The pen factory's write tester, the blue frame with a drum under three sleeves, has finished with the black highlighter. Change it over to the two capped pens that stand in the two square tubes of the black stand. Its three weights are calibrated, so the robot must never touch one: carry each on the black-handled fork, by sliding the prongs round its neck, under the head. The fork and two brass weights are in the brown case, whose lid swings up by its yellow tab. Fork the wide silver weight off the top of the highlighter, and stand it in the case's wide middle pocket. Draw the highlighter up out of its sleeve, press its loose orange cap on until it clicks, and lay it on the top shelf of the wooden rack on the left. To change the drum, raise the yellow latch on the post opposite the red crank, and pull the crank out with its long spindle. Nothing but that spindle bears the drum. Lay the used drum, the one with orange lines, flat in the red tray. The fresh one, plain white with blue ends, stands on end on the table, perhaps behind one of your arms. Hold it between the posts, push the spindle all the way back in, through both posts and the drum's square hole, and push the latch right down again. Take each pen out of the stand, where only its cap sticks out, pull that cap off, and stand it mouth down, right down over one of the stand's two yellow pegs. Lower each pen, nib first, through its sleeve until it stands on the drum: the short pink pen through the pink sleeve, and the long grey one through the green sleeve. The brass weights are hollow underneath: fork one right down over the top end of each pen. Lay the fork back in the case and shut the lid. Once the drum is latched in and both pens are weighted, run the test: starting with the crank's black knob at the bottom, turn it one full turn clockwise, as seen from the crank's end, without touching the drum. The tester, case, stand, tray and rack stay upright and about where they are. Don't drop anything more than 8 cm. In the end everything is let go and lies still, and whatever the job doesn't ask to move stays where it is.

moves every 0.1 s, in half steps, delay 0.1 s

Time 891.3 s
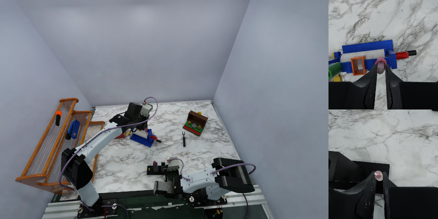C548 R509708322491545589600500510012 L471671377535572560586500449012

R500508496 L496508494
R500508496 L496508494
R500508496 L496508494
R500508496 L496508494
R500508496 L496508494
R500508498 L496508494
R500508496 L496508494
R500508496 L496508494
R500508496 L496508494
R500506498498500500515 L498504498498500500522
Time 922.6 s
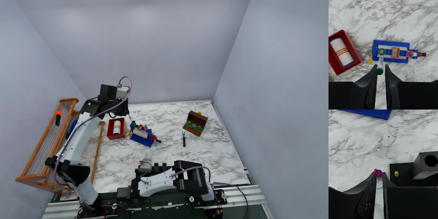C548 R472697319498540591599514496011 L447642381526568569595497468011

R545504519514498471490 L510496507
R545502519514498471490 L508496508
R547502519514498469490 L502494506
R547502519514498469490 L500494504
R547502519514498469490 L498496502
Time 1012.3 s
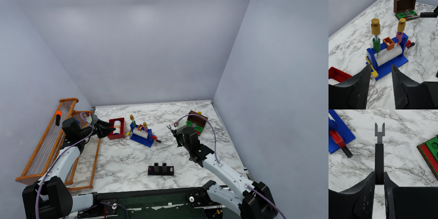C548 R521676361459544580587493549015 L427654365583509555556500417033

R528500532516462505490
R524504533518460503490
R520504531516460503490
R526508532516462503490
R528506532518460503490
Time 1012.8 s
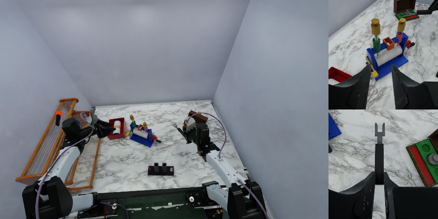C548 R533682368453544577584494555015 L427654365583509555556500417033

R522500531520460503490
R528498534520460503490
R530492538522460501490
R526482542524462501490
R533476550528462502490
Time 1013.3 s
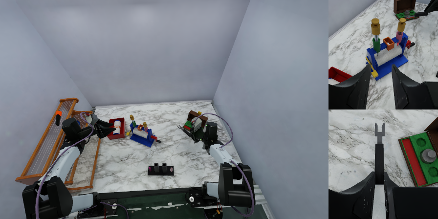C548 R545691373445545570577496563015 L427654365583509555556500417033

R537474552528462502490
R533476548528462502490
R537482546524464501490
R538490538520462503490
R532492532518464503490
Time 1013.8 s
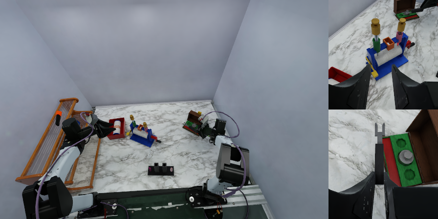C548 R557694382439541567571491570015 L427654365583509555556500417033

R525500526514466507490
R513502515510470509490
R501496510507474510490
R492498506505478510490
R486498499503480512490
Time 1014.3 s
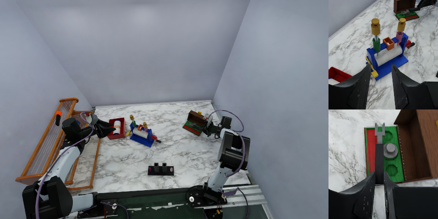C548 R566700388433541562564489576015 L427654365583509555556500417033

R484498499501482514490
R482490501503484514490
R482486501503486514490
R482484501505488514490
R484486501503488514490
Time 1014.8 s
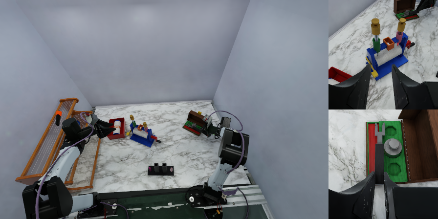C548 R566704388431542559561492578015 L427654365583509555556500417033

R484490501503488514490
R486488503503490514490
R486484503503490514490
R486484501503490512490
R484482501503490512490
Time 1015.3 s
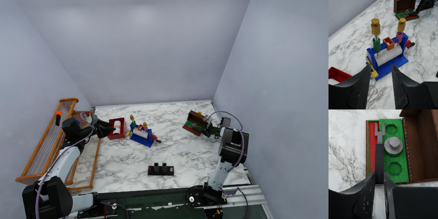C548 R566706389430542557561494579015 L427654365583509555556500417033

R486482499503492510490
R486482499503492510490
R486482497503492510490
R486482499503492510490
R486482499503492510490
R484482497503492510490
R484482499503492510490
R486482497503492510490
R486482499503492510490
R486482499503492510490
R486482497503492510490
R486482497503492510490
R486482497503492510490
R486482497503492510490
R484482497503492510490
R486482499503492510490
R488482499504492508490
R488482501504492508490
